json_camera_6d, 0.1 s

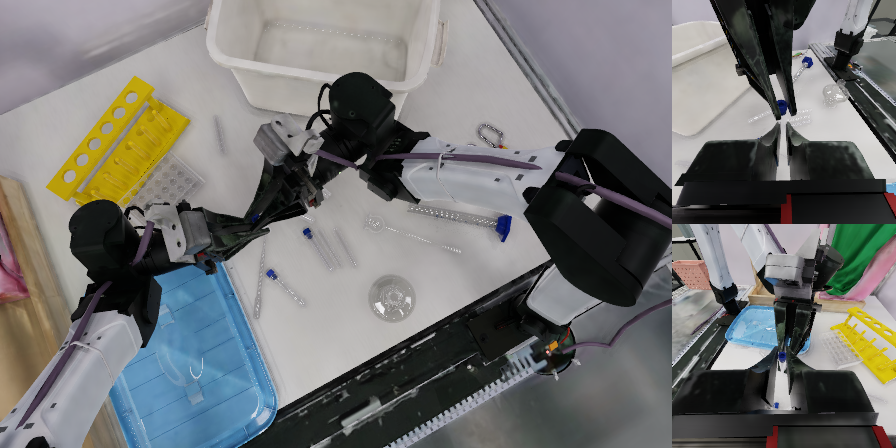R -109 -7 572, -80 59 -11, -60 -77 19, 11. L -112 5 624, 94 -31 14, 33 92 -19, 10. Camera 741, -1 -21 -98
{"right": {"position": [-0.109, -0.007, 0.572], "rotation": [-0.027, -0.221, -0.975, -0.603, -0.774, 0.192], "gripper": 0.011}, "left": {"position": [-0.112, 0.005, 0.624], "rotation": [0.076, -0.222, -0.972, 0.334, 0.924, -0.185], "gripper": 0.010}}

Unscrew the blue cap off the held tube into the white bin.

{"right": {"position": [-0.110, -0.007, 0.570], "rotation": [-0.028, -0.226, -0.974, -0.619, -0.761, 0.195], "gripper": 0.000}, "left": {"position": [-0.111, 0.010, 0.630], "rotation": [0.071, -0.267, -0.961, 0.324, 0.917, -0.231], "gripper": 0.000}}
